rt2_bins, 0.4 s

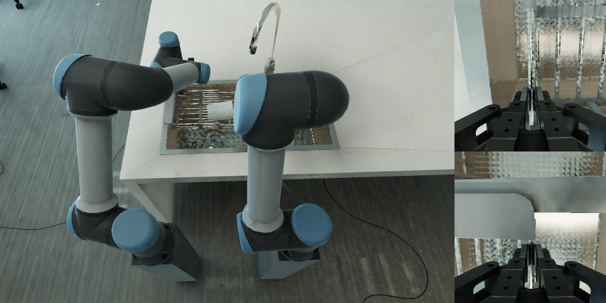R 503 -94 -6, 13 0 -99, -99 1 -13, 7. L 692 192 7, 1 0 -100, -100 1 -1, 7. Camera -192 -20 989, 49 0 -87, -3 -100 -2

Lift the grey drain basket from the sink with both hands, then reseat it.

0 128 128 128 128 128 129 247 128 128 128 128 128 128 248
